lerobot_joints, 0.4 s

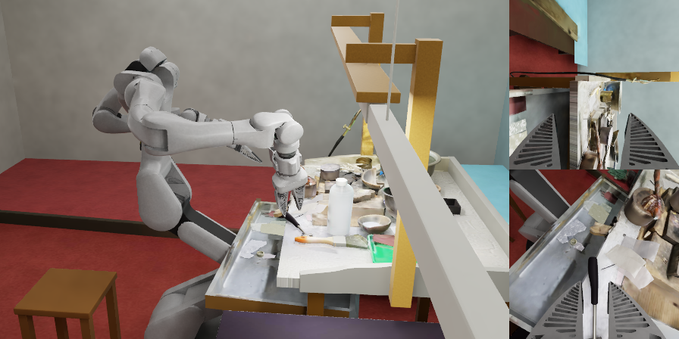R joints -19 -78 -67 -101 14 9 78, 489 -261 257, 6 40 -91, 87 42 25, 43. L joints 152 -17 -14 -163 -99 20 24, 369 255 294, 94 -2 -34, 34 0 94, 119. Camera 515 -1769 938, -9 94 -34, 100 9 0
{"right_j1.pos": -18.7, "right_j2.pos": -78.0, "right_j3.pos": -66.5, "right_j4.pos": -100.8, "right_j5.pos": 14.2, "right_j6.pos": 8.9, "right_j7.pos": 78.3, "right_grip.pos": 36, "left_j1.pos": 152.3, "left_j2.pos": -16.6, "left_j3.pos": -13.6, "left_j4.pos": -162.6, "left_j5.pos": -98.5, "left_j6.pos": 20.2, "left_j7.pos": 24.3, "left_grip.pos": 99}

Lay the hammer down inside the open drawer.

{"right_j1.pos": 11.2, "right_j2.pos": -70.9, "right_j3.pos": -98.9, "right_j4.pos": -99.1, "right_j5.pos": 12.4, "right_j6.pos": 2.5, "right_j7.pos": 78.4, "right_grip.pos": 38, "left_j1.pos": 152.3, "left_j2.pos": -16.6, "left_j3.pos": -13.6, "left_j4.pos": -162.6, "left_j5.pos": -98.5, "left_j6.pos": 20.2, "left_j7.pos": 24.3, "left_grip.pos": 99}
